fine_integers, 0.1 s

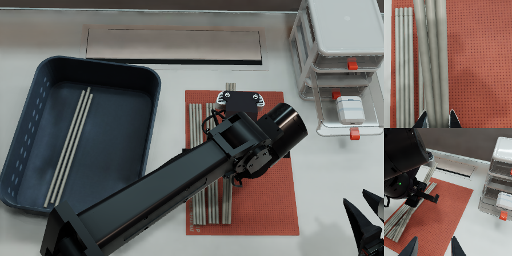R 247 -263 220, 85 40 -33, 42 -91 -1, 27. L 399 -109 70, 50 3 -87, -1 -100 -4, 17. Camera 4 0 861, 49 -5 -87, -2 -100 5
24683,-26288,22004,-23167,-5076,-16429,2687,39875,-10867,7026,-30014,281,-8010,1732

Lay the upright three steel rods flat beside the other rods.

24682,-26305,21993,-23173,-5071,-16435,2796,40771,-11194,4701,-30152,286,-7946,0
